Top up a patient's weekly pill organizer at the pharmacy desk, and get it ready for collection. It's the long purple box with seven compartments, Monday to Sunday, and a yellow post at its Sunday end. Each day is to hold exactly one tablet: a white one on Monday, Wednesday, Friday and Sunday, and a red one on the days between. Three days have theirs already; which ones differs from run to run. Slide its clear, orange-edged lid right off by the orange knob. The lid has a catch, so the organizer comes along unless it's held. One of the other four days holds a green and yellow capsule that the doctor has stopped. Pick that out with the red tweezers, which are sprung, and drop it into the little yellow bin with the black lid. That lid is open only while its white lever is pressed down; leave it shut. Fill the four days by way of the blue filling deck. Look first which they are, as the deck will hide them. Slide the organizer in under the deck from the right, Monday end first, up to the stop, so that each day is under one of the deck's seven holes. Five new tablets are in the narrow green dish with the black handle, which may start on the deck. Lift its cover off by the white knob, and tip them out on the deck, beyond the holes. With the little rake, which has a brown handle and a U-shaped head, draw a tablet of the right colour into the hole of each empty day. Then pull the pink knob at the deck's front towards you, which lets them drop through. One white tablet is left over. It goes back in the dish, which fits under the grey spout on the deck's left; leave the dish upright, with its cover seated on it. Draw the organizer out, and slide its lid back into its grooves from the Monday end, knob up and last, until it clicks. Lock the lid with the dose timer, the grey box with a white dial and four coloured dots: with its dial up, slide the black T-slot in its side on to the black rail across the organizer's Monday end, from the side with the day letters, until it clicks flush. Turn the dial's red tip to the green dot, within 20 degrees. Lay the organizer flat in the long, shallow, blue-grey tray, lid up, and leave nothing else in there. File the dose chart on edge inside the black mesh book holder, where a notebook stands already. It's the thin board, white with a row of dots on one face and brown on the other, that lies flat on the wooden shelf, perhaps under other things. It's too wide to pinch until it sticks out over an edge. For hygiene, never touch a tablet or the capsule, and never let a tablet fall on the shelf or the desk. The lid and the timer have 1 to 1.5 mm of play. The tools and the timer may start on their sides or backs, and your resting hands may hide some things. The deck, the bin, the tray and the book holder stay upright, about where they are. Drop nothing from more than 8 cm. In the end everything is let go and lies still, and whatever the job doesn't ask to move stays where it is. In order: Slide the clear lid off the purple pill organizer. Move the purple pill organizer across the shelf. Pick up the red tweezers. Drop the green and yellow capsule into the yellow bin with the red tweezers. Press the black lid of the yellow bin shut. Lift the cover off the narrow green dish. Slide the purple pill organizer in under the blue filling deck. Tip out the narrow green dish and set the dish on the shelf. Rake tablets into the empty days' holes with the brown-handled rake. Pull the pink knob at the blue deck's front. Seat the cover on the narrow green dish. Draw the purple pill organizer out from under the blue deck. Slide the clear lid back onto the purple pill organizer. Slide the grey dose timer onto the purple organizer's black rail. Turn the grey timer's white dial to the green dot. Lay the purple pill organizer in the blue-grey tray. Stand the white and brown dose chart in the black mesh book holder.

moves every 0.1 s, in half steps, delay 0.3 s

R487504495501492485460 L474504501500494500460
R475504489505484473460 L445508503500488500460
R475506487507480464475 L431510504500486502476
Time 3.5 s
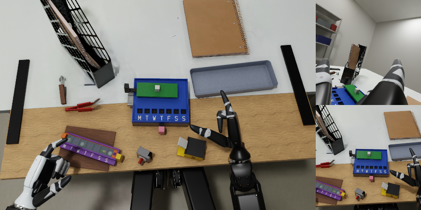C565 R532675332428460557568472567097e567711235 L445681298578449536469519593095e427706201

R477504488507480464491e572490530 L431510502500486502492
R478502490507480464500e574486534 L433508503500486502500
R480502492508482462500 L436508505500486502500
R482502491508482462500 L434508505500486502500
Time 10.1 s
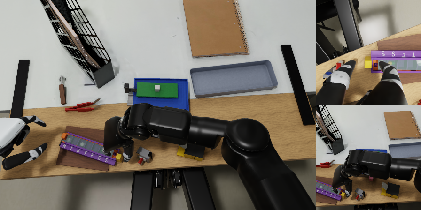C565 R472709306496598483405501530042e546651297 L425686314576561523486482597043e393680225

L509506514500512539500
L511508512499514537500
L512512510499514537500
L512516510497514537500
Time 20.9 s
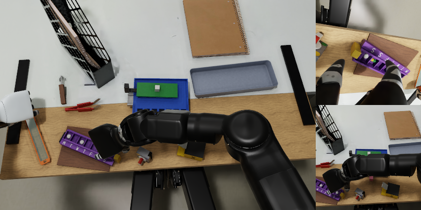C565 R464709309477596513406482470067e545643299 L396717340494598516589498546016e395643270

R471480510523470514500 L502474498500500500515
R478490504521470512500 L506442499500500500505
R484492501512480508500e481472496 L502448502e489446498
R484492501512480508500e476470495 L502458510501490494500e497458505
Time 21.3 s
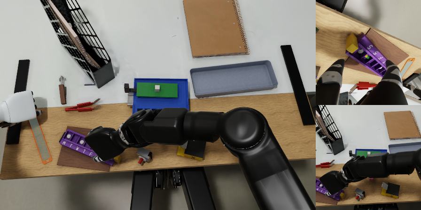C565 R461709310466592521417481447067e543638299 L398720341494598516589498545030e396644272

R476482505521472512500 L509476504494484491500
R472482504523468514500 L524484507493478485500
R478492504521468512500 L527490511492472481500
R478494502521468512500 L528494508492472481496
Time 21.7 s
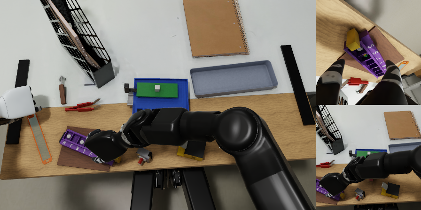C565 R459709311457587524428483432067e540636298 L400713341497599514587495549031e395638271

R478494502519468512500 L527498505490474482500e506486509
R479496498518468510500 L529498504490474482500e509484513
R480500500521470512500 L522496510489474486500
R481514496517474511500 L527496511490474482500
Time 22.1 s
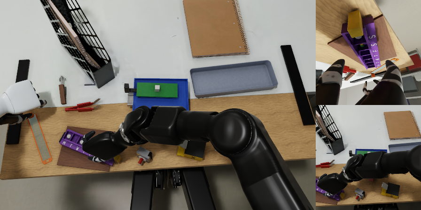C565 R456708312445579526447491416067e538636297 L405711343510599508574487566031e395636271

R485528495509480506500 L528498507492474481500
R488520492503490504500 L525502503490474482500
R490506490 L526498505490474482500
R493498493 L524498507492472481500
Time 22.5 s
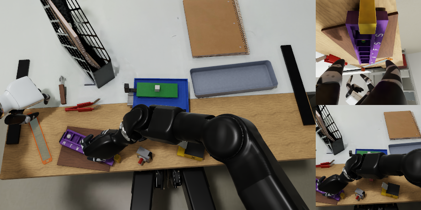C565 R453710314435572524465500406067e536639296 L410711344522598504556484581031e396635273

R495496497 L526500505492472481500
R495494497 L525502503490472482500e503496504
R497494496 L526502505490472482500e503496505
R498496498 L525504503489474484500
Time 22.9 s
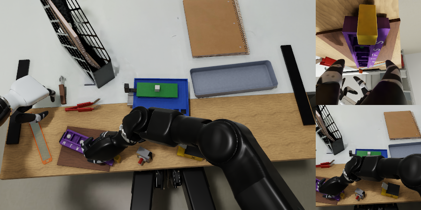C565 R452712313434571523467500406067e534642295 L416710346535593503537484592031e396635273

L530498508490474482500
L533498510492472481500
L532498508492472481500
L531500504490474482500
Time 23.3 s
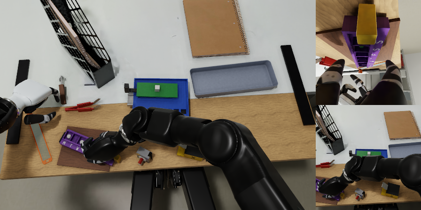C565 R452712313434571523467500406067e534642295 L421711346548588504514488598031e396635273

Re509510502 L525504503491478484500
Re509512502 L519504502494484489500
R504504501 L511510502496490493500
R505504503 L506514501497492495500
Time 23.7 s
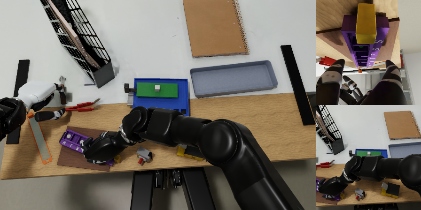C565 R452712312433571523468500405067e534642295 L427710348558581509493494600031e396635273

L502518502497492496500
L502518502497492496500
L503516504497494496500
L498510502
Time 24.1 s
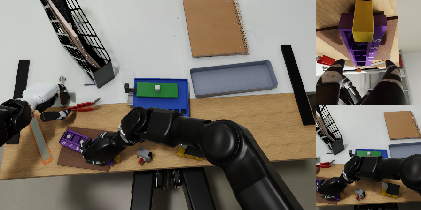C565 R451712312433571522468500405067e535643295 L430711348563577510486498599031e397637273

L498504502
hold
hold
hold
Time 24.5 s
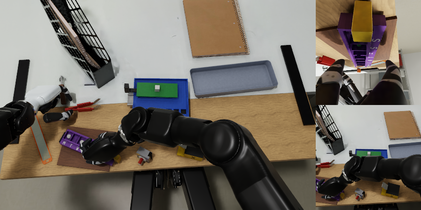C565 R451712312433571522468500405067e535644295 L430713348564576511483500599031e397639274

hold
R500512502500502500495 L498512500502498502494
R503524504500504500495 L500522498500498502494
R500526500500504500500 L499526496
R500520498 L500518498
R497514496500502502500 L500514498
R498514500500504502500 L500516498
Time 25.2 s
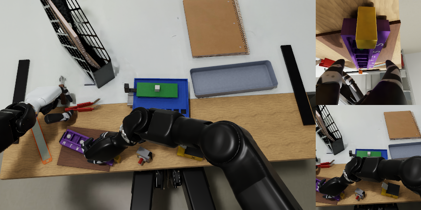C565 R452714313434571524466500406067e535645295 L430715348564576512482500598028e398640274

R498516500 L498518498
R498516500500504500500 L500518498
R498516498 L502518498
R497510496 L502512498
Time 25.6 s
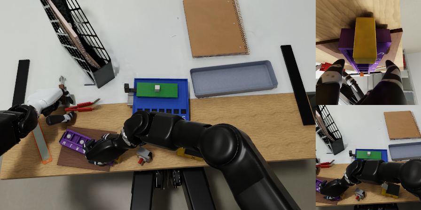C565 R452717313434571525464500407067e535648294 L430718348563576512481500598028e398642275

R498504498500500500493 L502506498502502500493
R498500498500500500493 L500500500502502500493
R498500498500500500487e504508499 L500500500500500500488
R498500498500500500487e504508499 L500500500500500502489
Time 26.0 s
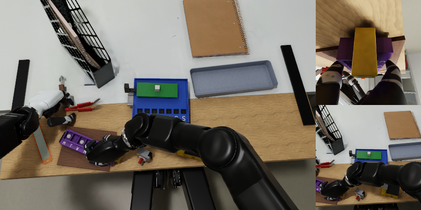C565 R453719313435571526463500407065e535650293 L430721348563576512481500598026e399644275

R500502498500502500487 L500500500500502502493
R500502498500500500487 L498500500500500500495
R500502502500500500493
R500502500500500500493
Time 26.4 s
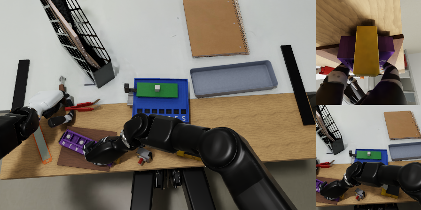C565 R452719313434571526463500407051e535650293 L430721348563576512482499598009e399644275

R500502500500500500493 L500500500500500500514
L500500500500500500496
L500500500500500500494
hold
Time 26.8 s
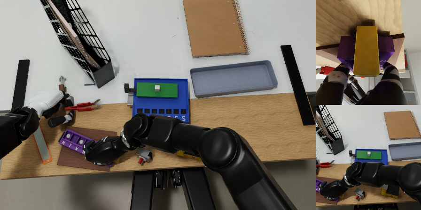C565 R452719313434571526463500407051e535651293 L430721348563576512482499598009e399644275

hold
R502484502500502500460 L500472498
R503468505 L497444496500500500490
R501444504500504500490 L497434495498498490496
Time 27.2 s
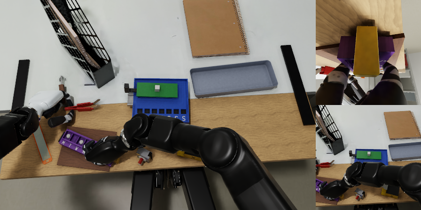C565 R452719313434570526463500407051e535650293 L430721348563576512482499598009e399644275

R496424509502508502490 L491436494497492484496
R498418513503508504490 L489454484493488475496
R508424517503510504490 L489466476490488469496
R526442527503514504490 L485470477489488467496
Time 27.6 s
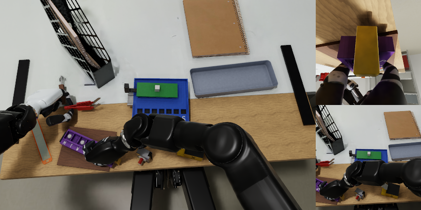C565 R453715312436572527461500408050e538646295 L431714346566574511481503598009e396640273

R538456535503514504490 L482476473487488468496
R552470544502516502490 L484476473488486470496
R557474548500518502490 L485474475488486470496e475510460
R558478545500520502490 L487472474487486468496e475514458
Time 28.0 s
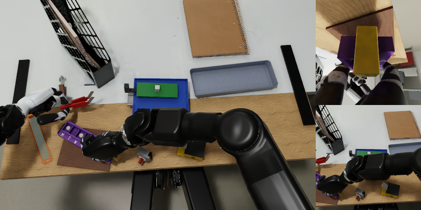C565 R455705314438571532454500411050e543638299 L431706343580558511476515596009e392637268

R558480545501520504490 L488474472487486466496
R554480542501516504490 L488480470488488470496
R546482537501516504490 L489482476491490475496
R537482531501514504490 L492484481492492481496
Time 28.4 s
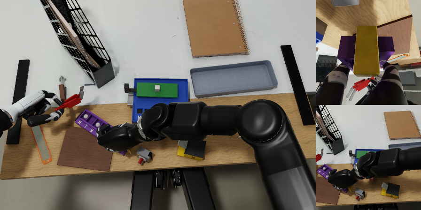C565 R466703321443572539445501417050e552635302 L429700339590540515472529591009e388638262

R520484518499508504490 L493492487496496489496
R516486517499506504490 L494492489496498491496e492514479
R513486516499506504490 L496490491496496489496e492516479
R513486514501506504490 L492496489496494491496
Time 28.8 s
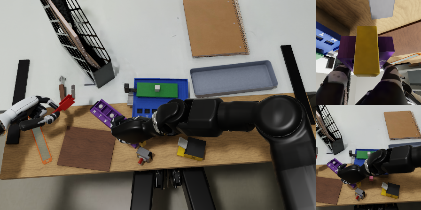C565 R475702326446572544438502421050e560633303 L428697335595526519471539587009e386639257

R511486512501506504490 L491500487494496493496
R511488512500506502490 L494496491496496493496
R511486512500506502490 L494492493496496493496
R508486511 L496494491496498493496
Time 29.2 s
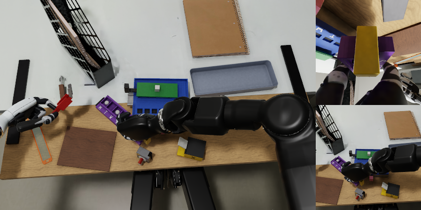C565 R478702328447571546436501423050e563633304 L428695334596520520473543586008e385641255

R506488509499504504490 L496494493497498495496e495512485
R502488508 L495498497e495512487
R499488504 L495502497
R495488503 L497506495
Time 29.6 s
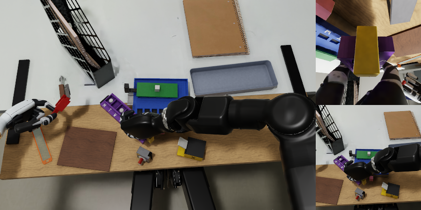C565 R481702330449572547434502425050e565632304 L427693333596515522473546585008e384641254

R492488502 L499502496
R493488504
R492488502
R494490501
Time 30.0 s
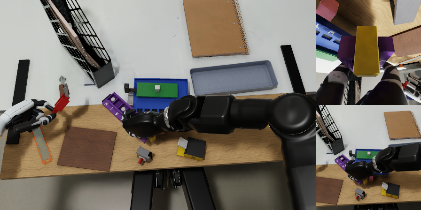C565 R482702330449572547433502426050e566632304 L427693332596514522473547584008e384642252

R498494500
R498496500
R498496502
hold
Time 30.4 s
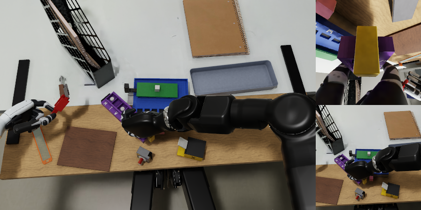C565 R481701330448571547433500426050e566632304 L427693332596515522473547584008e384642252

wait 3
R530500498
R560500496502502500490
R580500502
R588502509502506498490
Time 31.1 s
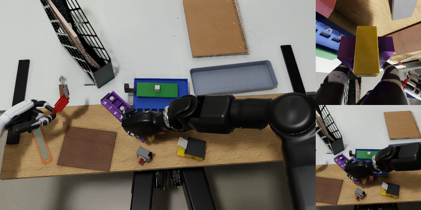C565 R481700330447571547433500426050e567632304 L427693332596515522473547584008e384642252

R587500507500506500490
R585500505
R587502505502506500490 Le499512494
R588502502502506500490 Le499514494
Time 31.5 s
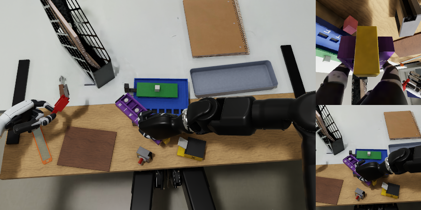C565 R494700329448571548432500426050e578630303 L427693332596515522473547584008e384642252

R586502499
R586502503500506498490 L500504498
R588502502500506498490e578504472
R584502501e575506468
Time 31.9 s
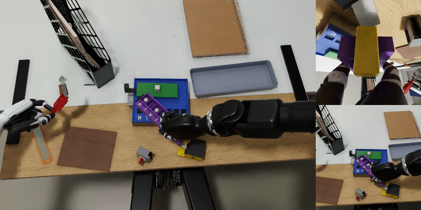C565 R508699328449570550431500428050e591628301 L426693332596515523473547584008e383643251

R590508500500508500490 L515496501496498491497
R591512498500508498490 L527496503492496483497
R586508499 L535496501492496481497
R582508504500504500490 L537496501490496482497
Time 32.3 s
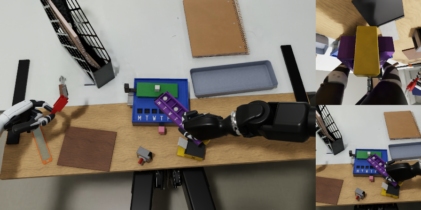C565 R522699328450570551429501430050e604627296 L426693332596514523473548584008e383644251

R583510505500506500490 L535494501490494480497
R583514505500508500490 L533492501492494481497e504520497
R585520505500508498490 L535494501492494481497
R587524505500508498490 L535492501489494478497
